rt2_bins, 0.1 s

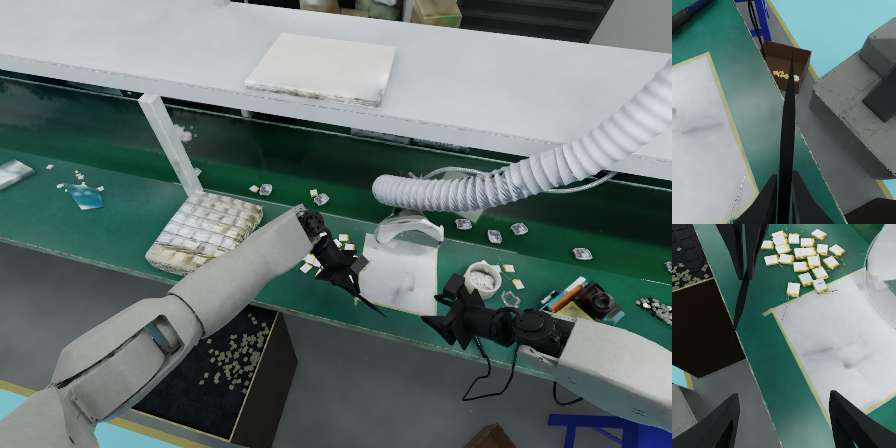R 442 -156 172, 48 60 -64, 78 -62 0, 55. L 510 8 108, -46 -56 -69, -78 63 1, 9. Base. Camera 160 57 860, 59 0 -80, 1 -100 1

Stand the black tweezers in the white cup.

0 128 128 128 128 128 128 99 123 112 128 127 131 126 255 128 128 128
